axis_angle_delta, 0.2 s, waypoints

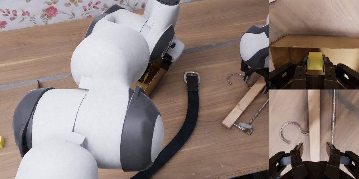R 543 -399 60, -1 0 -100, -83 -56 1, 51. L 686 -79 34, 11 12 -99, -73 68 1, 27. Camera 20 115 871, 58 -14 -80, -24 -97 0

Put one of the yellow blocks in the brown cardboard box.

right position: 0.0 0.0 0.0; gripper: 5.1
left position: 0.3 -0.1 0.4; rotation: 0.16 -0.99 -0.02 0.3; gripper: 0.0
